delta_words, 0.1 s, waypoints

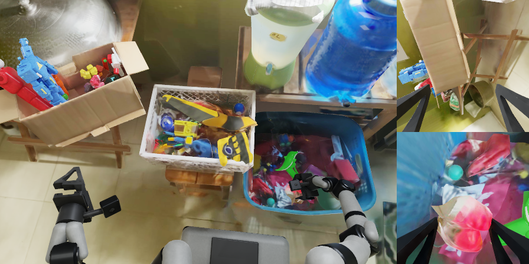R 361 1297 281, -47 88 -7, -16 -1 99, 70. L -357 703 179, -18 47 87, -6 87 -48, 89. Camera 1388, -6 91 41, 100 6 0

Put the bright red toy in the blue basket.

R right 10 up 30 tipnear 1 open 1 L away 1 tipaway 0 close 1
